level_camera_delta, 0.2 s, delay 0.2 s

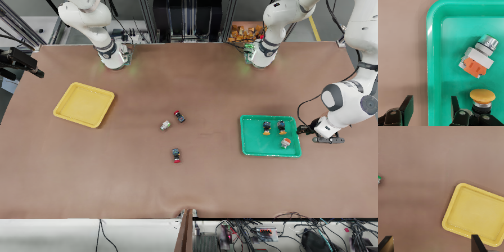R -511 403 312, 3 100 9, -100 3 -7, 84. L 625 854 263, 0 100 1, -100 0 4, 44. Camera 939, -2 94 34, 100 2 0

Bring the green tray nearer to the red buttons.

L501537495499500500501
